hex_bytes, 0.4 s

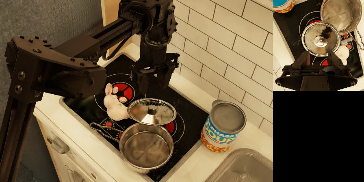R 30 539 434, -4 98 -21, -89 -13 -44, 35. Camera 609, 0 79 61, 100 0 0

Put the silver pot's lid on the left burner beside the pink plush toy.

82B7EC88374F8E780C4EE
